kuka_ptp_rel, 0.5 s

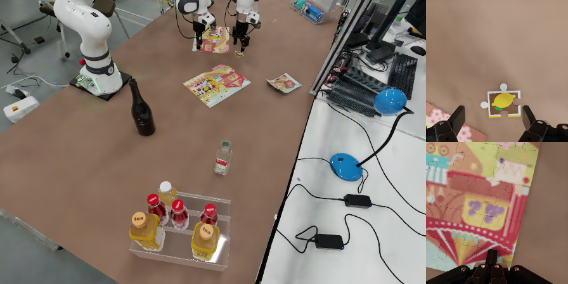R joints 83 33 -17 -116 19 149 18, 238 18 16, -2 0 -100, 58 -81 -1, 0. L joints -36 34 -7 -110 10 144 -104, 472 112 41, 2 1 -100, 83 -55 1, 78. Camera 851 -1140 873, -20 53 -82, 90 44 6

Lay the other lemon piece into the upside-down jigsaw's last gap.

R: GRIP(0.2)
L: PTP_REL {A1 -0.18, A2 1.47, A3 0.25, A4 0.13, A5 0.40, A6 1.38, A7 -0.38}
L: GRIP(78.3)
